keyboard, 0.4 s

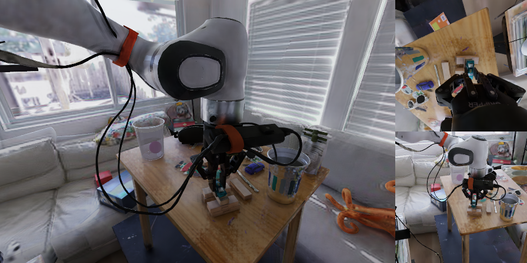R 42 290 358, -2 100 -1, -95 -3 -33, 23. Camera 355, -1 38 92, 100 3 0

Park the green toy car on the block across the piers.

> x23
